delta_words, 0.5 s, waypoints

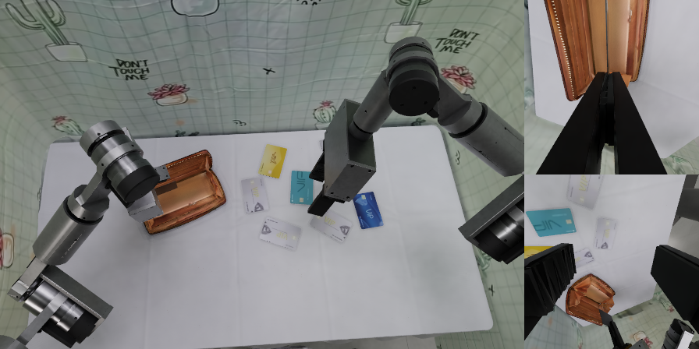R 104 633 233, -27 93 -25, -11 -29 -95, 70. L -232 687 251, -12 99 12, 41 16 -90, 0. Camera 832, 0 92 39, 100 0 0

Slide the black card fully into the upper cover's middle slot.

R right 0 open 1 L left 6 away 11 tipaway 0
